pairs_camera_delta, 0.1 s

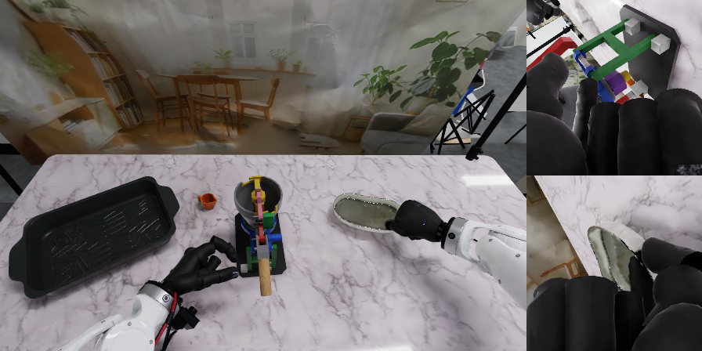R 364 142 766, 2 46 89, 66 67 -36, 2, tips -8 -141 181, 5 -151 183, -24 -135 99, -2 -129 88, 10 -129 84. L -60 188 603, 99 -6 9, -10 -44 89, 20, tips -11 142 196, 0 163 186, -23 135 90, -9 132 79, 7 126 76. Camera 705, 1 -68 -73

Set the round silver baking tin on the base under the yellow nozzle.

R: position x=-14 y=-4 z=-3 rotation rx=+1.0 ry=-2.5 rz=-1.4 grip=-2 thumb thumb_x=-1 thumb_y=+1 thumb_z=+0 index index_x=+0 index_y=-1 index_z=+1 ring ring_x=+0 ring_y=+0 ring_z=+0 | L: position x=+0 y=+0 z=+0 grip=+4 thumb thumb_x=+1 thumb_y=+1 thumb_z=+0 index index_x=+0 index_y=-1 index_z=-1
